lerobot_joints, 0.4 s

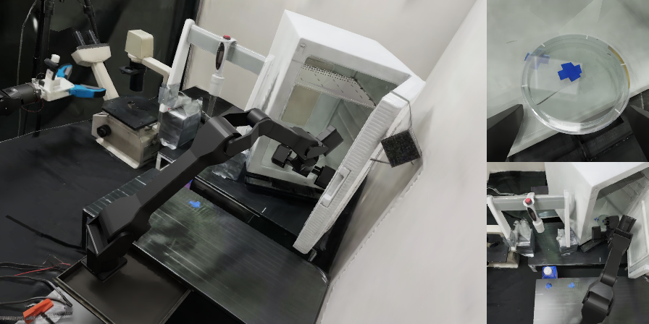R joints -25 135 111 -24 -24 -23, 579 -192 89, 73 10 -68, 13 -99 -1, 85. Camera -313 -328 616, 79 29 -54, 50 -82 28
{"j1.pos": -24.8, "j2.pos": 134.8, "j3.pos": 111.2, "j4.pos": -24.2, "j5.pos": -23.6, "j6.pos": -22.6, "grip.pos": 98}

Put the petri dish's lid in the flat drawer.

{"j1.pos": -24.3, "j2.pos": 136.2, "j3.pos": 113.3, "j4.pos": -24.7, "j5.pos": -23.2, "j6.pos": -22.3, "grip.pos": 98}
